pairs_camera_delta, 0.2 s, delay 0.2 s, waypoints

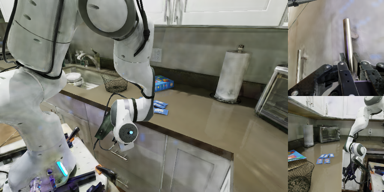R -153 201 826, -29 20 94, 41 -86 31, 17. Camera 430, 2 -90 -44

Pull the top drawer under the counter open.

position x=-21 y=+13 z=-28 rotation rx=-0.1 ry=-0.2 rz=-0.3
